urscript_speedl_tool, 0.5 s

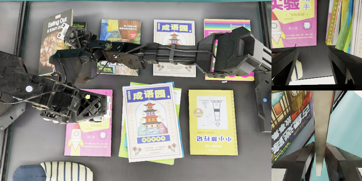R -233 729 376, -75 45 49, -52 -86 1, 8. L -128 616 100, 15 99 0, 99 -15 2, 39. Camera 809, -2 97 25, 100 2 0

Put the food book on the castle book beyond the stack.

speedl(in_tool([0.002, 0.003, 0.000, 0.00, 0.00, 0.00]), a=5) # right
rq_move(255) # right
speedl(in_tool([0.001, 0.000, 0.001, 0.00, 0.00, 0.00]), a=5) # left
rq_move(95) # left
